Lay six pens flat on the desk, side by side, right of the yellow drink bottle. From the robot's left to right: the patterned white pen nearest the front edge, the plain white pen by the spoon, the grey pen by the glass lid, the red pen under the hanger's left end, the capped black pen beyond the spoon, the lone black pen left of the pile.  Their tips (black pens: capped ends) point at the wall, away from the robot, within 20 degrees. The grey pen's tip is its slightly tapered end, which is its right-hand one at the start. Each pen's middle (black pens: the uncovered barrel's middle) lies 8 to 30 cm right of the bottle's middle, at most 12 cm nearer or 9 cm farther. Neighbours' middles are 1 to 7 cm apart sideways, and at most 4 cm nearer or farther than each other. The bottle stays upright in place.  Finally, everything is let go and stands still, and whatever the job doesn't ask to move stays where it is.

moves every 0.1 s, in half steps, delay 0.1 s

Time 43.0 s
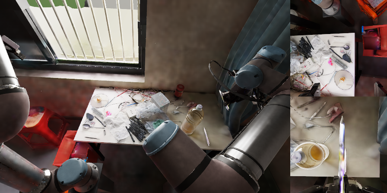C550 R616637352500600500600500494009 L353594380534594503406534505087

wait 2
R504510502
R516534506
R532574511
R548622517
R560670515
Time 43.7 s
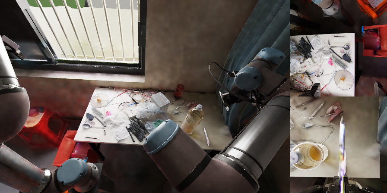C550 R617641353500600500600500494009 L353594380534594503406534505087

R564714511
R560748499
R544700495
R530716482
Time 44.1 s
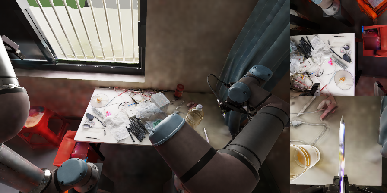C550 R625664354500600500600500494009 L353594380534594503406534505087

R513726468
R497744452
R477752438
R475692448
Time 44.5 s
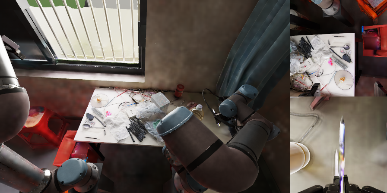C550 R628691351500600500600500494009 L353594380534594503406534505087

R459678441
R449660439
R443646437
R443626443
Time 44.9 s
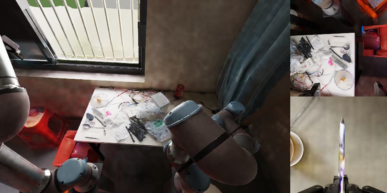C550 R624714344500600500600500494009 L353594380534594503406534505087

R451594455
R465560469
R480534482
R490518490
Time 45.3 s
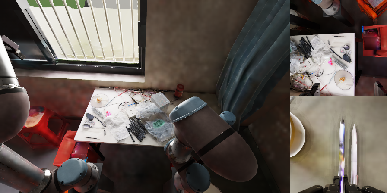C550 R618726338500600500600500494009 L353594380534594503406534505087

R496510496
R498504498
hold
hold
